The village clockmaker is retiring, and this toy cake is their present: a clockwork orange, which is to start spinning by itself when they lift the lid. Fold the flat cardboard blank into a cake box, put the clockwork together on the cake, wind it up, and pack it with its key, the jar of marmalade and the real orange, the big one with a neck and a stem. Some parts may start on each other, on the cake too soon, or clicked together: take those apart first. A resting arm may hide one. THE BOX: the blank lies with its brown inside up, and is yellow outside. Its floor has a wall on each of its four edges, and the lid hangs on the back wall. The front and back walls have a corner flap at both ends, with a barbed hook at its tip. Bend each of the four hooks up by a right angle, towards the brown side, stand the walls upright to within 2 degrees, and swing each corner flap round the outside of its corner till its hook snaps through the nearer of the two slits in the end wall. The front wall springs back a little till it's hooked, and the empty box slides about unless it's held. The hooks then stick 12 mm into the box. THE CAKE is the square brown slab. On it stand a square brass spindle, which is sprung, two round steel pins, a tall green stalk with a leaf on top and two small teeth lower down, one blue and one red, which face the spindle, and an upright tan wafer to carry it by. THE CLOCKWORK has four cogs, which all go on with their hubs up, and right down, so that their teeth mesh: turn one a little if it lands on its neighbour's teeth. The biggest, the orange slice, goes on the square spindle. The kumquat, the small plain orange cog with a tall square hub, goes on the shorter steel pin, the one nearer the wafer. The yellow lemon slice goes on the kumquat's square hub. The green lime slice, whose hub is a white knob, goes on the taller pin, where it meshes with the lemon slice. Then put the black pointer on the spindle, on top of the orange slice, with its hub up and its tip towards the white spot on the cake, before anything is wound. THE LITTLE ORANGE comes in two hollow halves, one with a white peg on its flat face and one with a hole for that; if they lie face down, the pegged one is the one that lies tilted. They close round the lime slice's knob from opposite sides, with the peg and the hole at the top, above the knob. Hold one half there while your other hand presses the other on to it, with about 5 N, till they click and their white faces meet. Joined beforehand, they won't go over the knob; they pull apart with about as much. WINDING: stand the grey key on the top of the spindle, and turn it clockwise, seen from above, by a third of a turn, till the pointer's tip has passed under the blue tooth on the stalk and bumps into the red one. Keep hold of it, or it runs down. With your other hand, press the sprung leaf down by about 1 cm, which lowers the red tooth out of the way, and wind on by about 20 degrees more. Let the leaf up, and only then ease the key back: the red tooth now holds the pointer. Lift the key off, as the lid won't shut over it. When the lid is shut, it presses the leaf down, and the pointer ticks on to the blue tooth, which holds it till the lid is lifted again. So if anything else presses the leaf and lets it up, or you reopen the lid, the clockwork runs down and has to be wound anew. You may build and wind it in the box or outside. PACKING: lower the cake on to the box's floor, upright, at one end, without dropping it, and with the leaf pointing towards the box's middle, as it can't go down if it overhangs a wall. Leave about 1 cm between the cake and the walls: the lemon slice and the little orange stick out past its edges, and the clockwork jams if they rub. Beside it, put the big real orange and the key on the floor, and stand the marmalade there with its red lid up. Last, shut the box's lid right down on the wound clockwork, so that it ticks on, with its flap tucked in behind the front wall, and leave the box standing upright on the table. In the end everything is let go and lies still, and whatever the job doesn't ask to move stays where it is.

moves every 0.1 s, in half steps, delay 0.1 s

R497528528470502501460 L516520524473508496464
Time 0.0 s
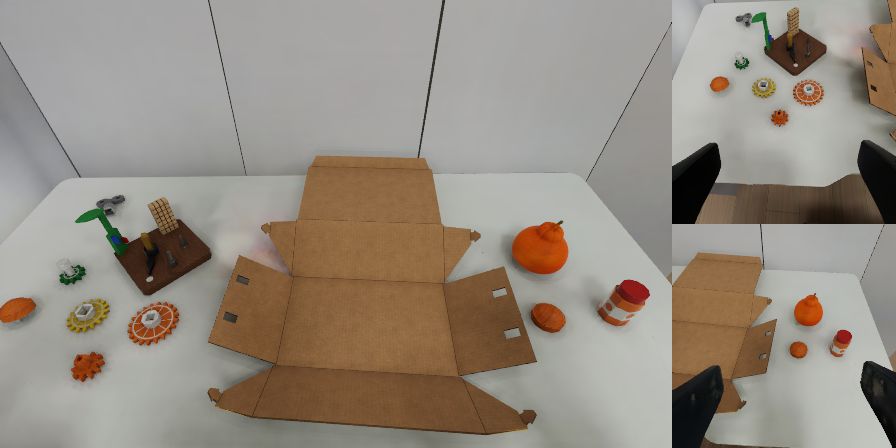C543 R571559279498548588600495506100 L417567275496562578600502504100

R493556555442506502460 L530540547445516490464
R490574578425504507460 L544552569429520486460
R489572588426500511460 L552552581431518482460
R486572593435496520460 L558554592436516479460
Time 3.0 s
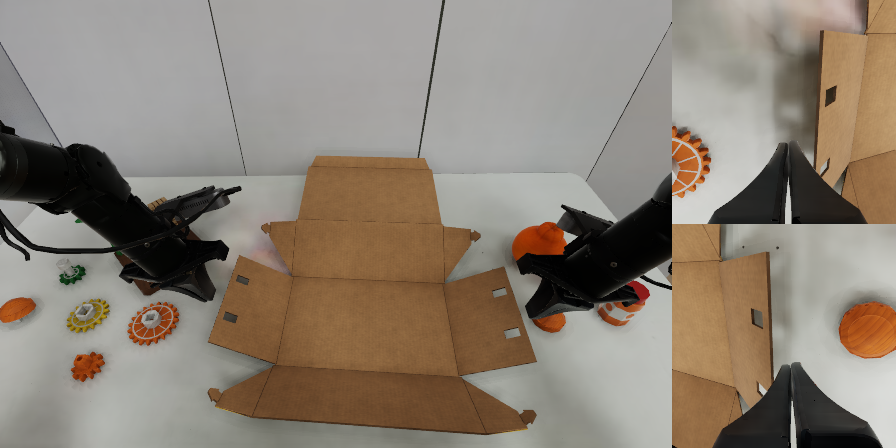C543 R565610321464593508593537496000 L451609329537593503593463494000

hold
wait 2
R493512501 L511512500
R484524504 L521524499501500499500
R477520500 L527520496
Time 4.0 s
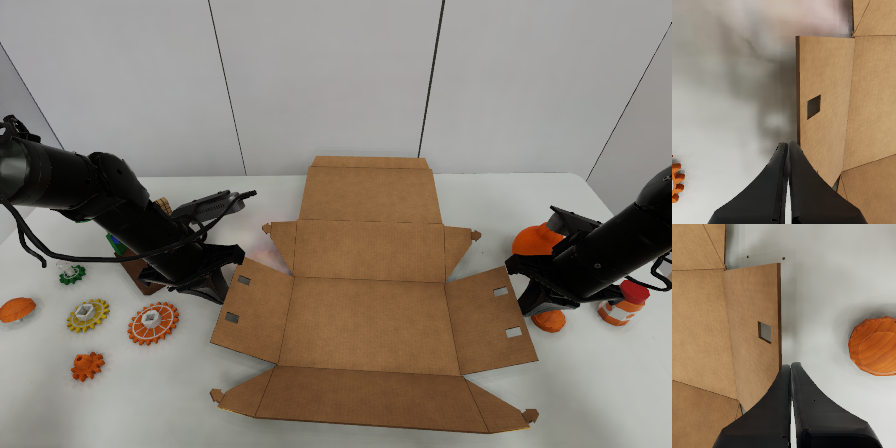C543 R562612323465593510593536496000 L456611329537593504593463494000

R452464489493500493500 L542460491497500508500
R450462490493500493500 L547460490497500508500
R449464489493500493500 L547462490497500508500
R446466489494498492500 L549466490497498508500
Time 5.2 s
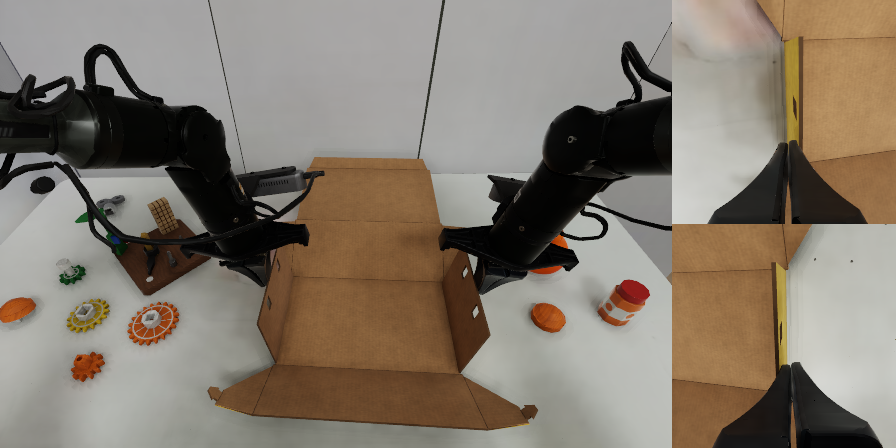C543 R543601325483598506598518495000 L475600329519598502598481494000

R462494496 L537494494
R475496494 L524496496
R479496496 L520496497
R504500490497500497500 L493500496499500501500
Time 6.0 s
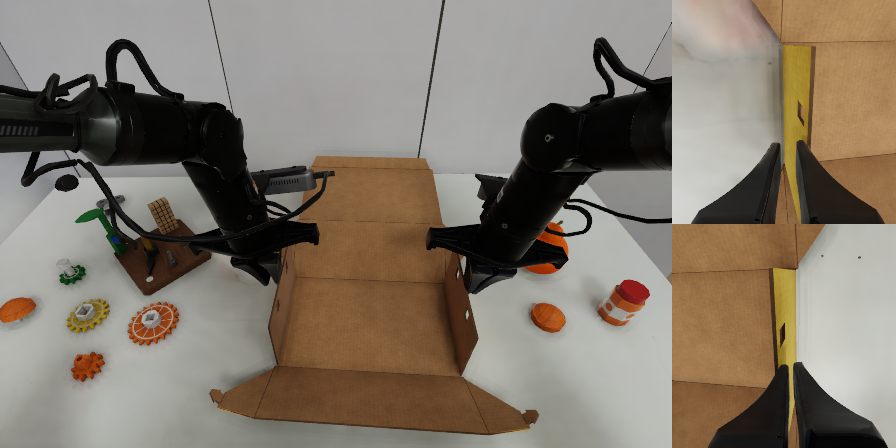C543 R543599324486599505599515494009 L470600332519598501598481500030

R458418492525500497530 L386492601500462475540
R418444492525496497540 L403490609506468472540
R393474492521492496524 L417488615511474469540
R388524496511496491512 L476486617517490469524
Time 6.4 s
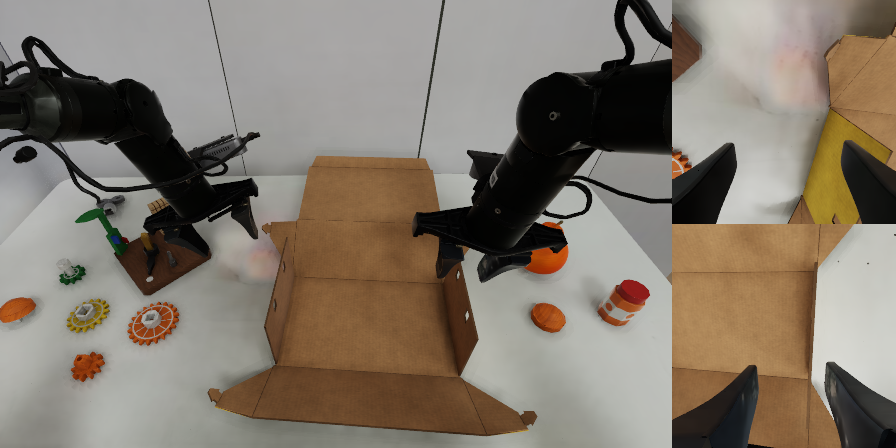C543 R532590322487598516599514499058 L453599351532594510592466519090

R394562499504500487500 L527484615521506467510
R411594499500508483500 L584484595523520469500
R421606500500510483500 L615484575521528467500
R434598502503510486500 L627484556523530469500
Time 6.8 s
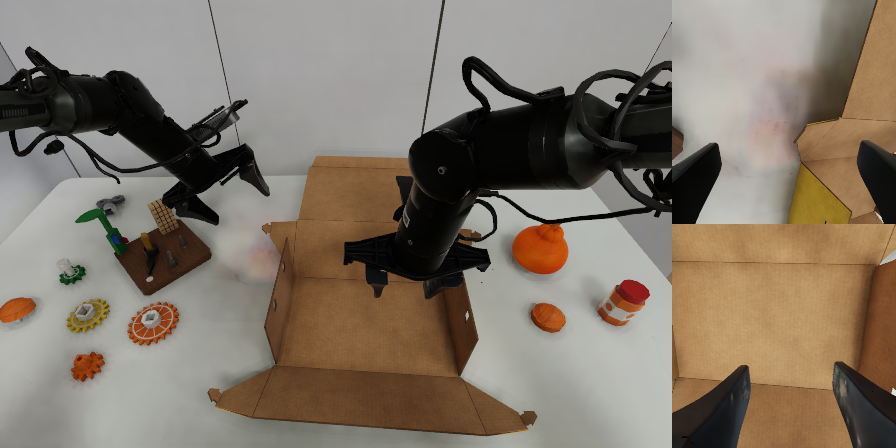C543 R516603321495599515600505498059 L461598370549585519585449509099

R443588503504510490500 L632484546523532469500
R462572504504506493500 L608486537520526475500
R477562506504504496500 L585486528517520480500
R490536504 L547488515510512487500
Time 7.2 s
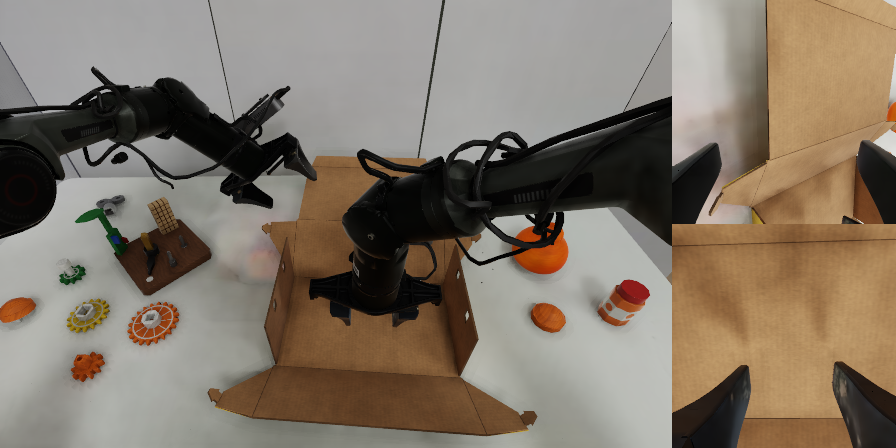C543 R509617321501599515600500494059 L480597377564574520577436490099

R494516503 L520492506504506493500
L506492500
L500494497
L500494497
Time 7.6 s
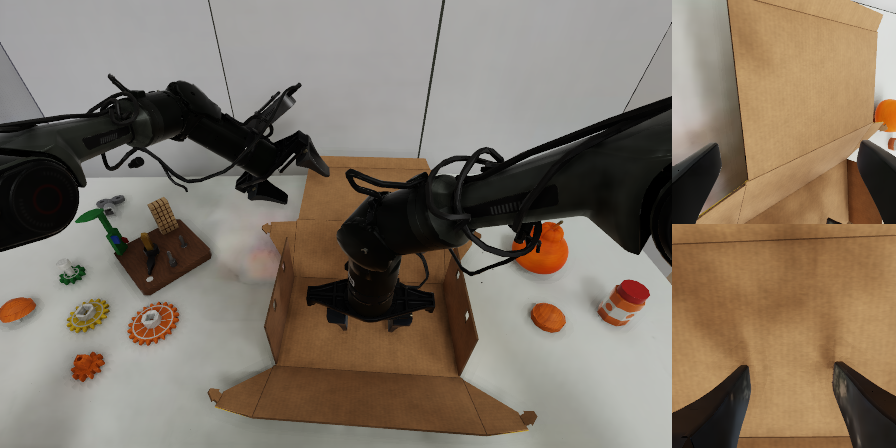C543 R509619322501599516600500493059 L483597378567572520575435487099

L500496497
L500496497
L500496497
L500494497
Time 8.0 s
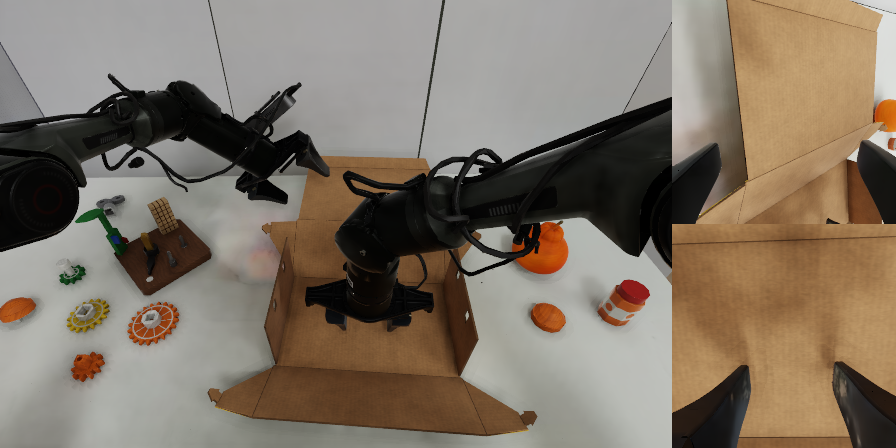C543 R508619322501598517600500494059 L483597378567572520575435487099

L500496497
L499496499
L499496499
L499496499
L499496499
L499496499
L499496499
L499496499
hold
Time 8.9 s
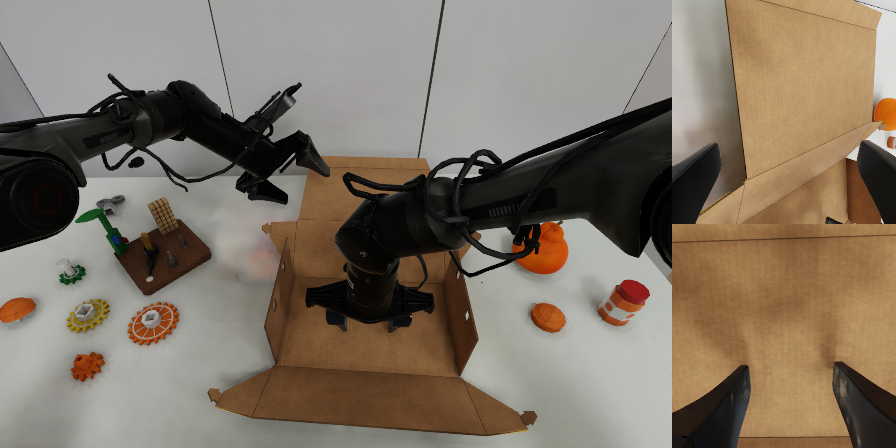C543 R508620322502599517600500494059 L483596378567572520574434487099

L497496500
L497496500
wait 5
R500510497 L506506500
R500522497 L513514499
R500524497 L521522501
R501524499 L530530504
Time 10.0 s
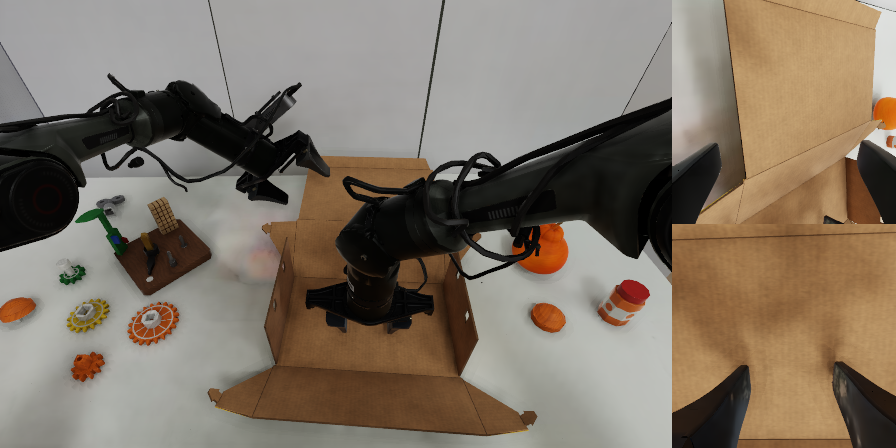C543 R508621322501598518600500494059 L484597377567572519574434487099

R506520494497500497500 L535536507
R510516490496500496500 L537538511
R520532480491500492500 L535536513
R530550467484502487500 L534534514
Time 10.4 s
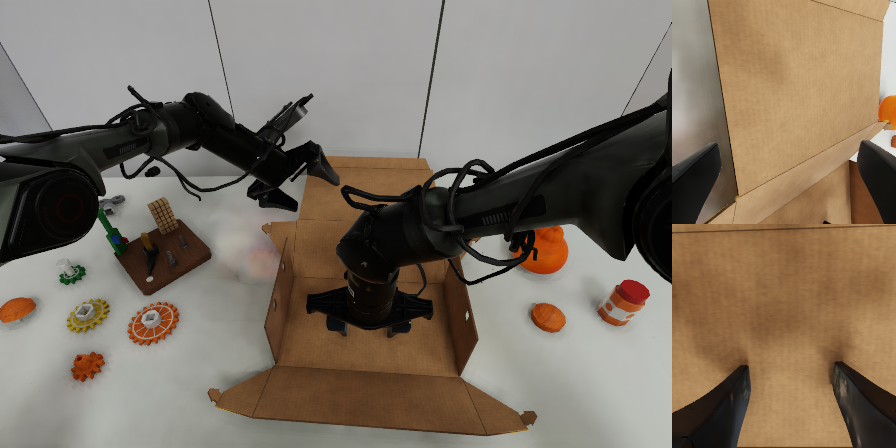C543 R508622321501598517600500494059 L489602378567572518574434486099

R540566458480502483500 L533534515
R549582448475502477500 L533532515
R548580449476502479500 L530526513
R545576452477502480500 L528520508
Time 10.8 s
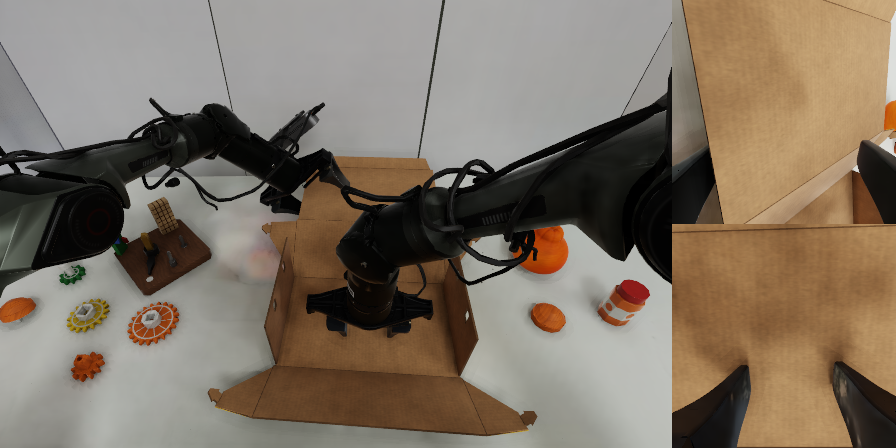C543 R508622321501598518600500494059 L493606379568571518573433487099

R542570455479502482500 L525516508
R542570455479502482500 L524514507
R544570453479502482500 L533490504504500499500
R542570455479502482500 L542466500506500494500
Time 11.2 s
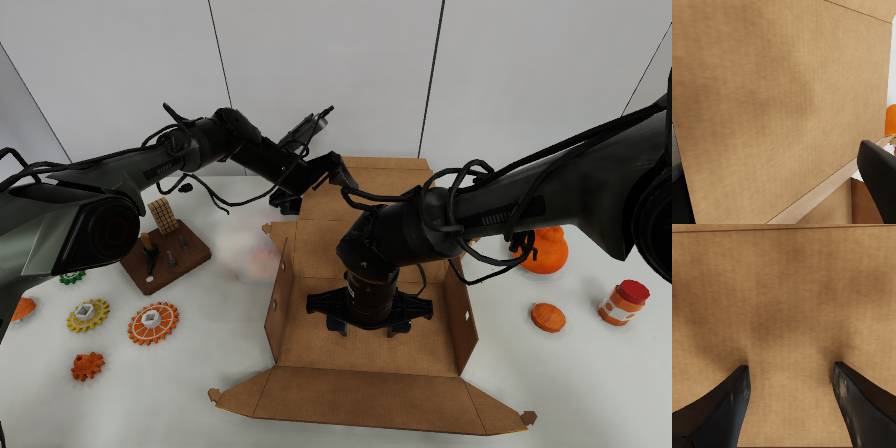C543 R508622321501598518600500494059 L496607380568571518573433487099

R542570455479502482500 L544444487510502493500
R544572453477502480500 L548424472514504491500
R544572453479502482500 L545418460517506491500
R542570455479502482500 L544420453517508491500
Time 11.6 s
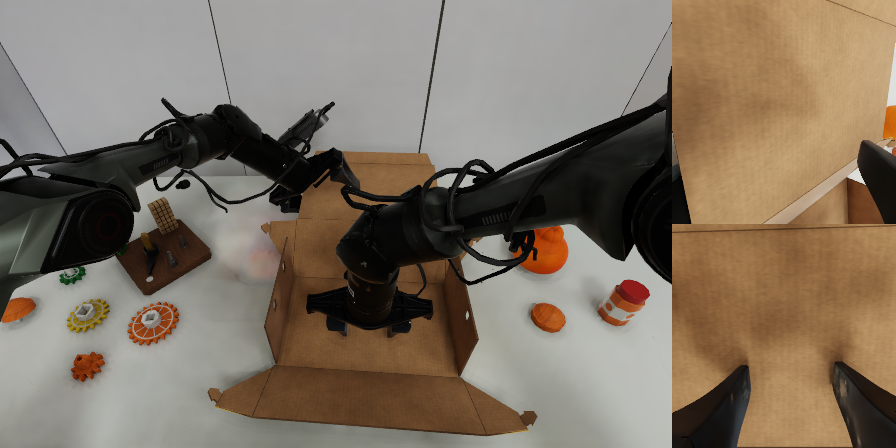C543 R509622322501598518600500494059 L497603378568571521574434485100

R542570455479502482500 L542428449517506491500
R544570453477502480500 L542430443514506491500
R544570453479502482500 L542434438514506491500
R542570455479502482500 L542438435514506491500
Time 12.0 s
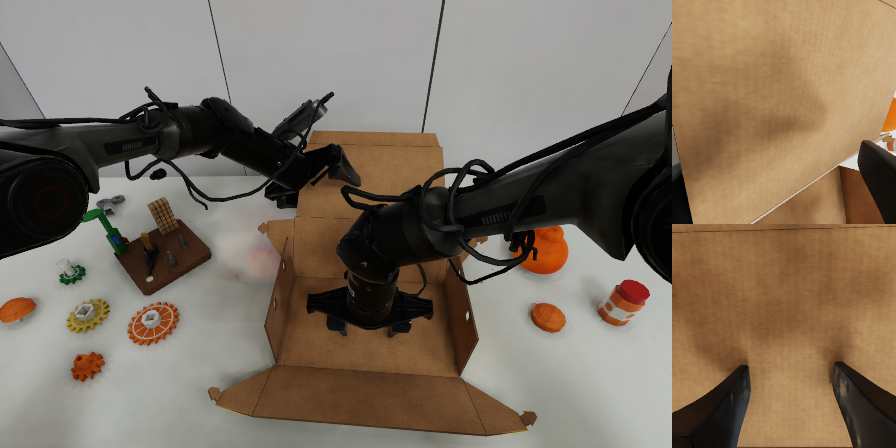C543 R509623322501598518600500494059 L496596372568569526573436478100

R542570455479502482500 L542442429511508491500
R544570453479502482500 L542448426511508491500
R542570455479502482500 L544452422510508490500
R542572455479502482500 L544456419510510490500
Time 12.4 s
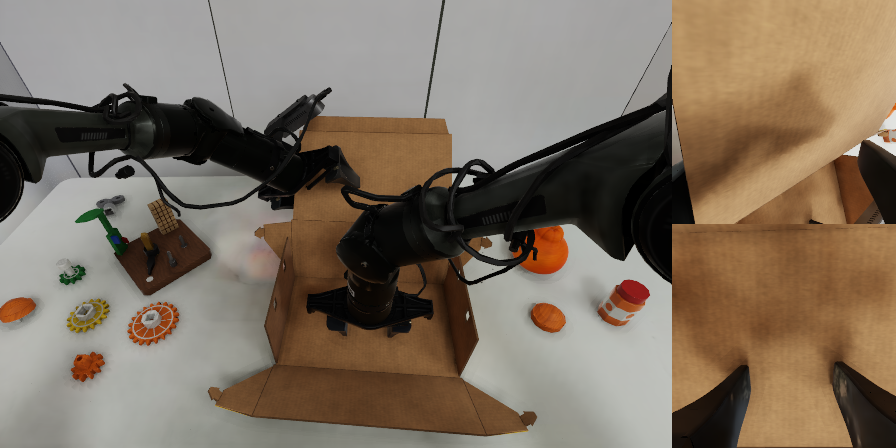C543 R509623322501598518600500494059 L495591365568566531573438473100

R544572453477502480500 L545460415508510489500
R544570453479502482500 L547464411507512490500
R542570455479502482500 L547470408508512489500
R542570455479502482500 L548472407508514489500
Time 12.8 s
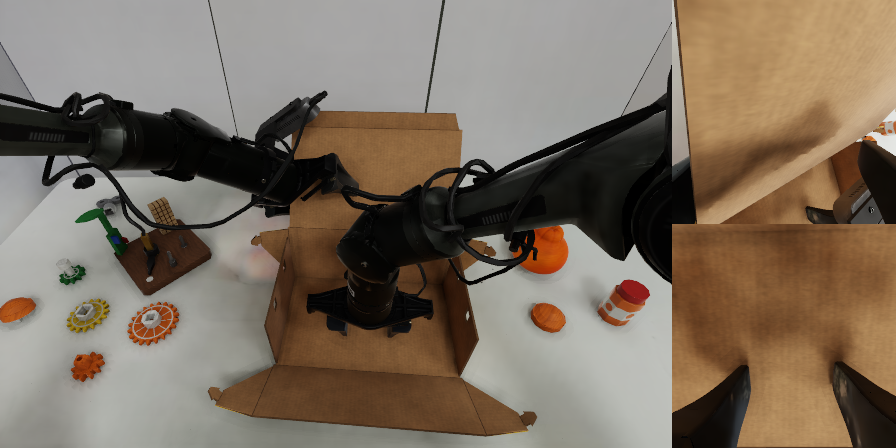C543 R509623322501598518600500494059 L495588357568563536573440468100

R544570453479502482500 L559472415501518487500
R542570455479502482500 L571472421496522484500
R542570455479502482500 L579470426491524483500
R544572453477502480500 L585468421489528483500
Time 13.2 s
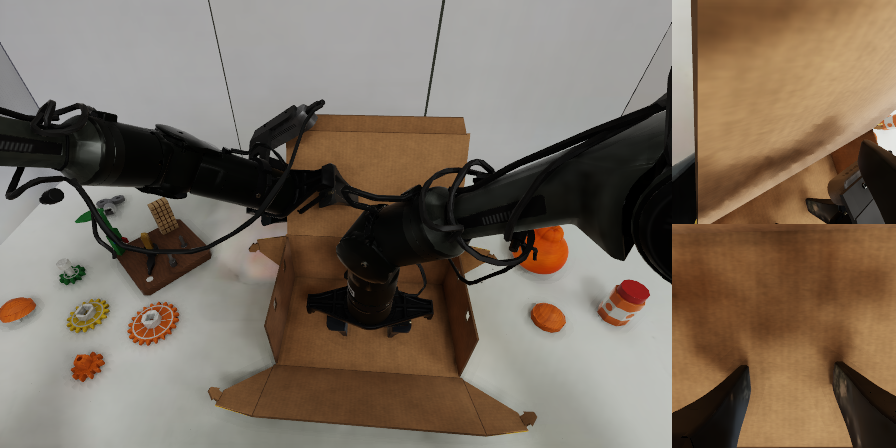C543 R509622322501598517600500494059 L494588353568561539573441464100

R544570453479502482500 L585468421487528482500
R542570455479502482500 L582468421487526482500
R542570455479502482500 L558478445490518487500
R542570455479502482500 L534488469491508492500
R542570455479502482500 L511496491496500496500
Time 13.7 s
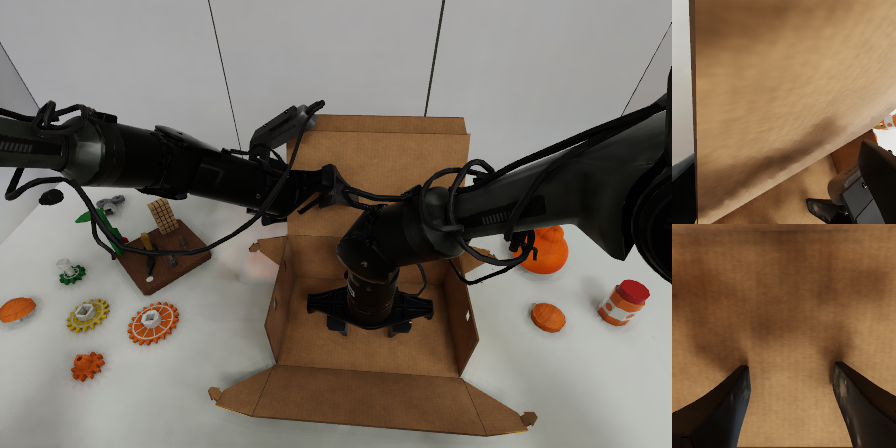C543 R509622322501598517600500494059 L494588353569561539573441465100

R542570455479502482500 L489506514497492500500
R542570455479502482500 L469484497499494499500
R542570455479502482500 L448464482
R542570455479502482500 L436448473492490494488
R542570455479502482500 L436444470484486490488
R542570455479502482500 L446454477469474486470
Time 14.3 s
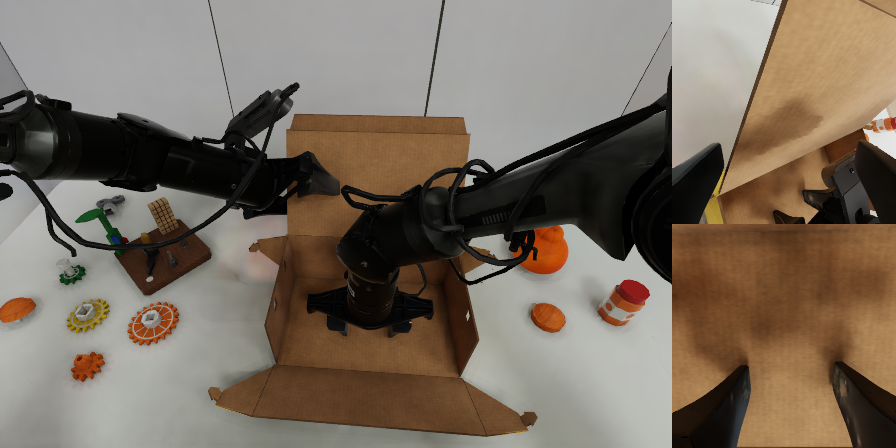C543 R509623322501598517600500494059 L486579351568559542572438470090

R542570455479502482500 L456464485458466483476
R542570455479502482500 L463470492449460483464
R542570455479502482500 L466468497449456483475
R544572453479502482500 L462466501452452483463
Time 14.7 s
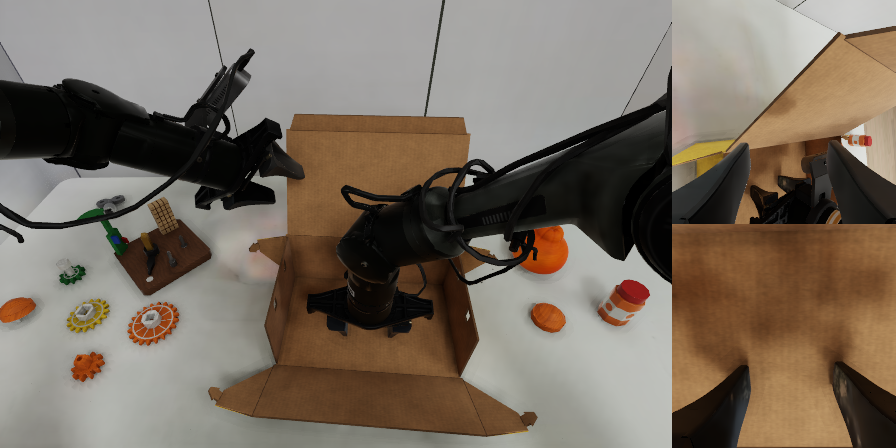C543 R509623322501598517600500494059 L479572349566563541569427502044

R542570455479502482500 L459466504453448485475
R544570453479502482500 L455472506455444486475
R544572453477502480500 L451476507453442487487
R544572453477502480500 L449490509453438487489
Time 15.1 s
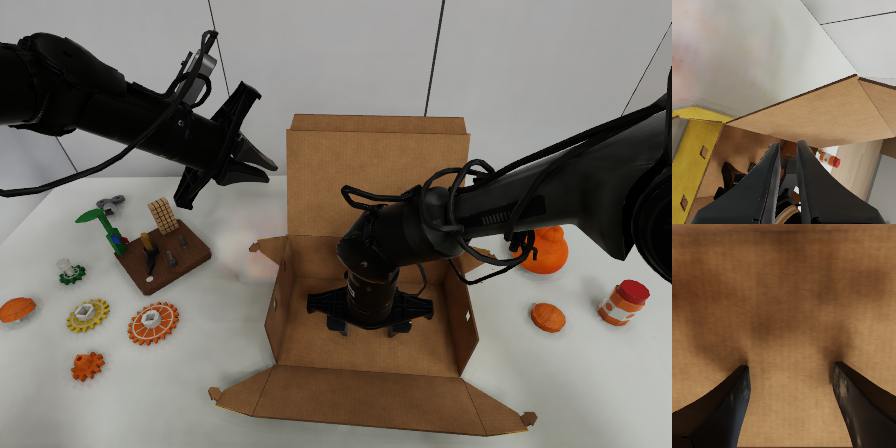C543 R509623322501598517600500494059 L473567349559569542556427540004

R544570453479502482500 L446502509452436489500
R541568456479502482500 L456524507449434492500
R541570456479502482500 L465540507449434494500
R542570455479502482500 L473566507448436499500
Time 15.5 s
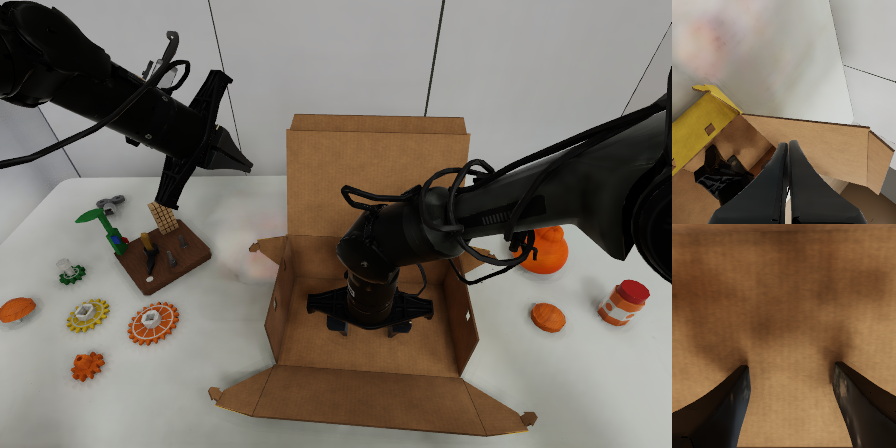C543 R509623322501598517600500494059 L466568350548577542531440574000

R541568456479502482500 L480588506448440502500
R541570456479502482500 L486614503449450509500
R542570455479502482500 L489630503452458511500
R541568456480502483500 L492634503456466513500
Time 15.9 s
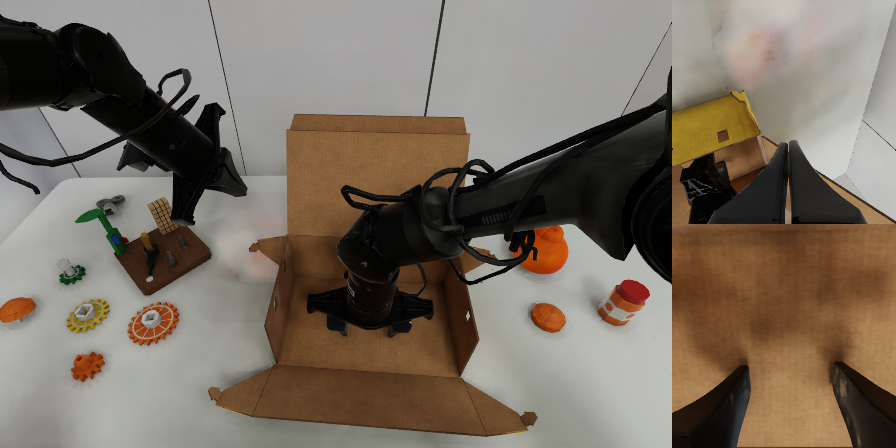C543 R509623322501598517600500494059 L463583351534589531506465593000

R541568456479502482500 L496630501460470514500
R542570455479502482500 L499606501469476514500
R542570455479502482500 L499586501476480513500
R541570456479502482500 L499552501486488509500
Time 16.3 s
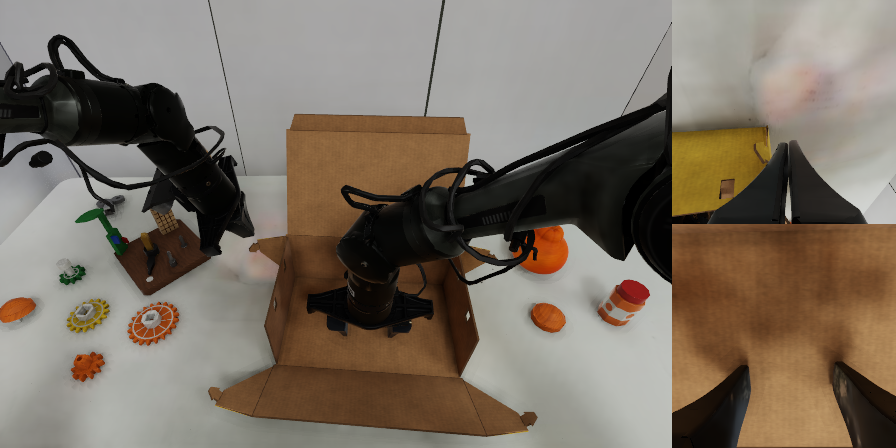C543 R509623322501598517600500494059 L462602350525595517494484599000

R542570455479502482500 L499528501494494506500
R542570455479502482500 L500512503
R541570456479502482500 L501508504
R542570455479502482500 L501508501
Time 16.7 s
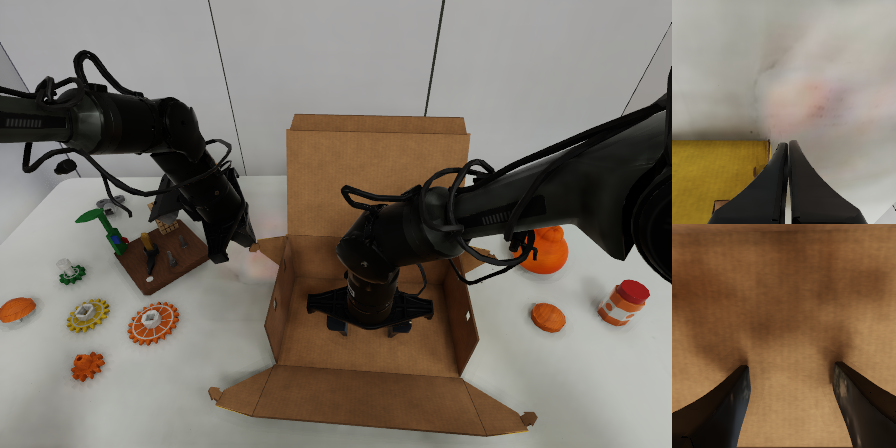C543 R509623322501598517600500494059 L462604351524596515491486599000

R542568455479502482500 L501508501
R541568456479502482500 L501508501
R541570456479502482500 L501508501
R541570456479502482500 L501508501
R541568456480502483500 L501508501
R541568456480502483500 L500508500
R541570456479502482500 L500508500
R544572453477502480500 L500506500
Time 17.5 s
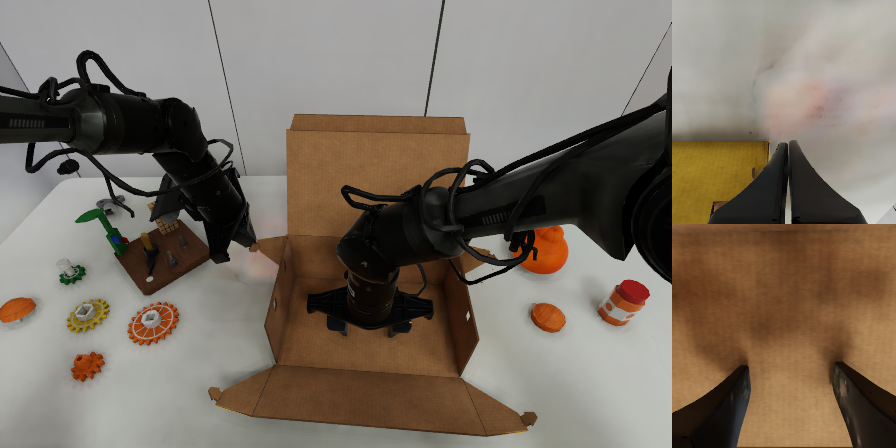C543 R509623322501598517600500494059 L462604351523596515492486599000

R544570453479502482500 L500504500
R541568456479502482500 L500504500
R541570456479502482500 L500504500
R542570455479502482500 L500504500
R541568456479502482500 L500504500
R541568456479502482500
R541570456479502482500
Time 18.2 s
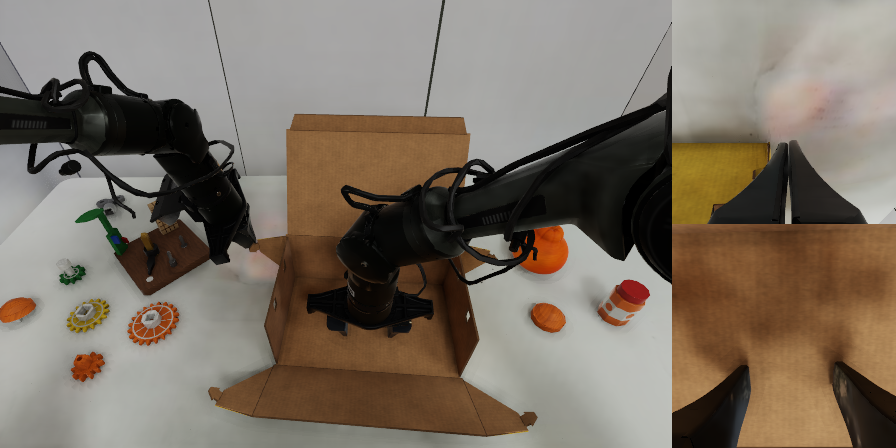C543 R509623322501598517600500494059 L462605351522596515492486599000

R541570456479502482500
R541568456479502482500
R541568456480502483500
R535560462482502484500 L504502496
R531552469484502487500 L507504490
R528548474487502487500 L504504482
R524544479489502489500 L501502476
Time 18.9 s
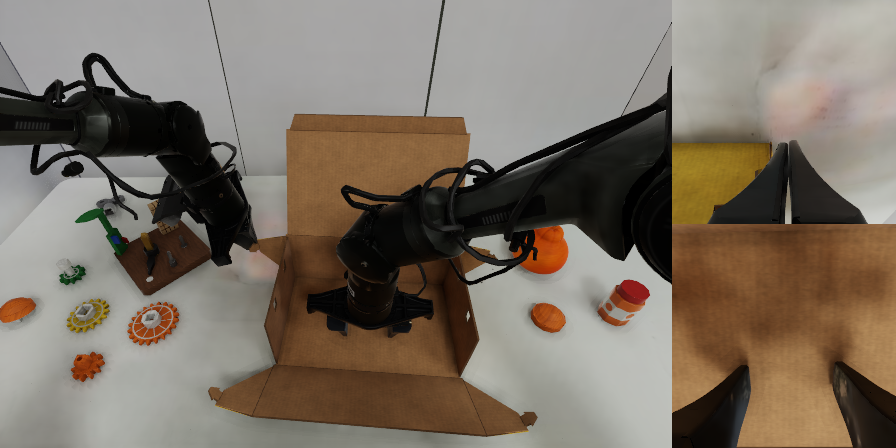C543 R509622322501598517600500494059 L463606349522597514492487599000

R527546476486502489500 L503498469
R528546474486502489500 L510498462
R528548474486502489500 L520498472
R527548473486502489500 L524496484
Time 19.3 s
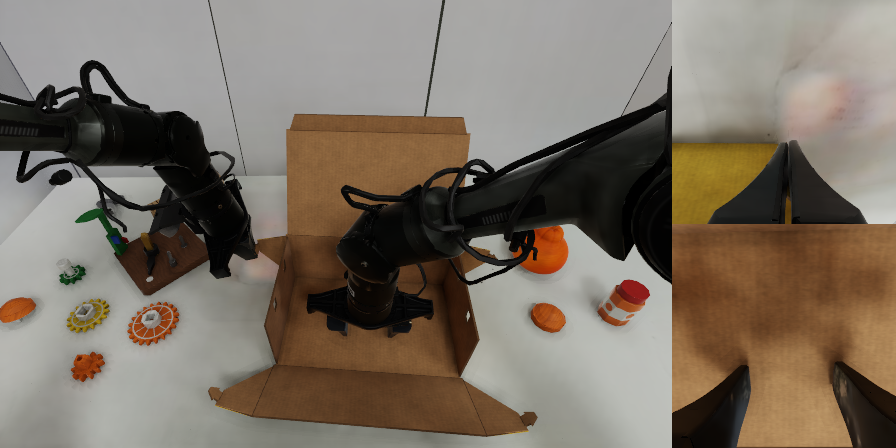C543 R509622322501598517600500494059 L464606344522597514492487599000

R527548473486502489500 L518494496
R527548473486502489500 L508494500
R527546473486502489500 L489494503
R527548473486502489500 L473494504
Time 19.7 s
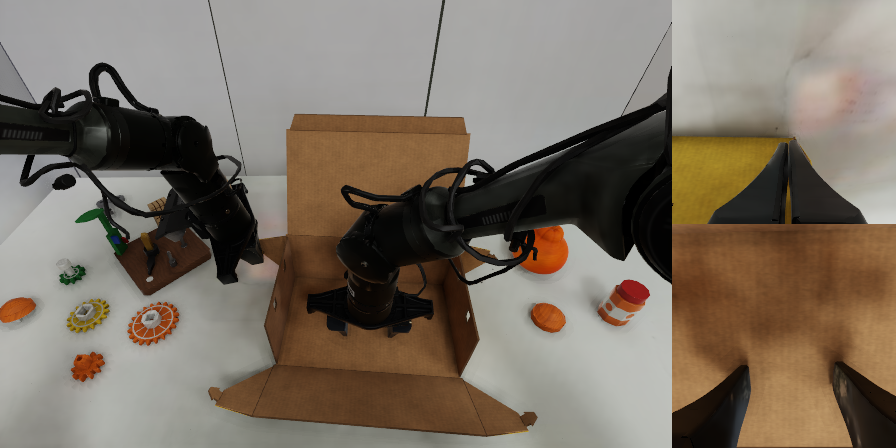C543 R509622322501598517600500494059 L466606343521597514492487599000

R527548473486502489500 L472494520
R527548473486502489500 L476494533
R527548473486502489500 L487492550
R527548473486502489500 L494494557
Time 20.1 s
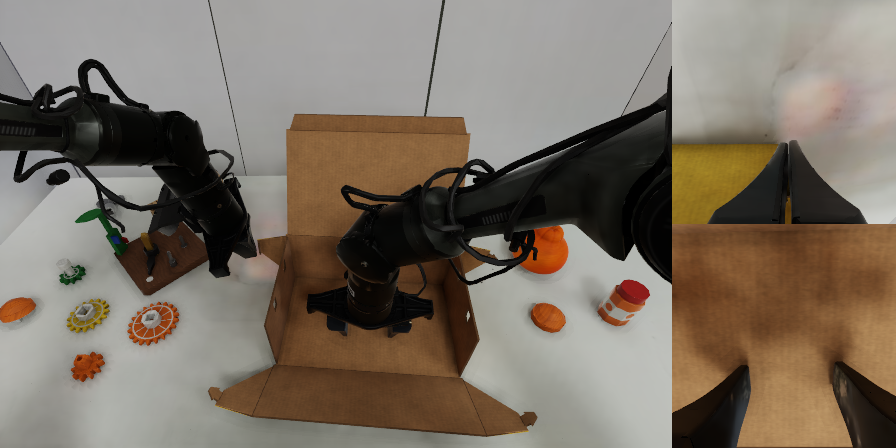C543 R509622322501598517600500494059 L462605349521596517491484598000

R527548473486502489500 L526492540
R527546473486502489500 L552488521
R527548473486502489500 L549494487494502500500
R527548473486502489500 L535504459490504501500
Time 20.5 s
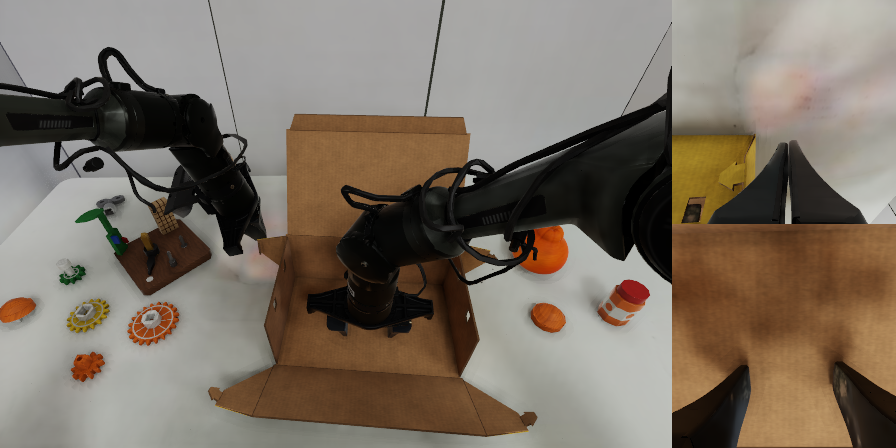C543 R509622322501598517600500494059 L467604354522596517492485598000

R527548473486502489500 L511508455492506497500
R527548473486502489500 L499504459494506494500
R527548473486502489500 L496498465499508490500
R527548473486502489500 L500500463499510487500
